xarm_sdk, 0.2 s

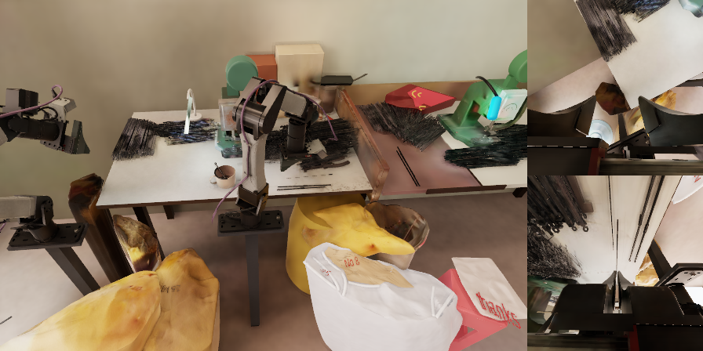R 203 -444 62, -3 0 -100, -100 -2 3, 3. L 226 240 186, 67 -36 -65, -47 -88 0, 87. Camera -640 -297 818, 73 -6 -68, -8 -100 0
right.set_servo_cartesian([202.7, -443.8, 61.7, 178.3, -0.2, -89.1])
right.set_gripper_position(26)
left.set_servo_cartesian([225.7, 240.4, 186.4, 179.8, -49.5, -27.9])
left.set_gripper_position(848)

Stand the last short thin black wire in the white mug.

right.set_servo_cartesian([205.1, -388.6, 97.8, 178.8, 9.8, -94.2])
right.set_gripper_position(0)
left.set_servo_cartesian([225.8, 240.5, 186.4, 179.8, -49.5, -27.9])
left.set_gripper_position(846)
